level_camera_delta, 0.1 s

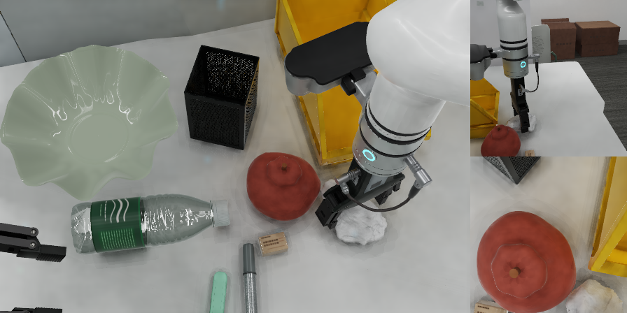R 141 631 267, 0 100 0, 89 -1 45, 61. L -149 451 126, 87 49 6, 7 0 -100, 38. Camera 666, 0 88 47, 100 0 0

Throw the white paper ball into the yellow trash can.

R497505501500500501501 L500500500500500500499
